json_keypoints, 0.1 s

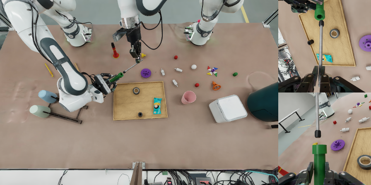R 448 -138 163, -67 60 -44, 74 52 -43, 24. L 403 11 298, 51 15 -85, -85 25 -47, 7. Camera 829 28 933, -34 -2 -94, 0 100 -2
{"right": {"points": [528.2, -209.9, 215.5, 431.6, -149.3, 172.3, 463.8, -126.9, 153.5]}, "left": {"points": [341.5, -7.6, 399.8, 391.3, 13.9, 291.9, 414.2, 7.2, 304.6]}}

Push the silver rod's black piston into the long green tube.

{"right": {"points": [528.2, -209.9, 215.5, 440.1, -143.4, 167.3, 455.3, -132.9, 158.5]}, "left": {"points": [348.2, -15.7, 394.1, 400.2, 4.9, 287.5, 417.4, 0.0, 296.9]}}
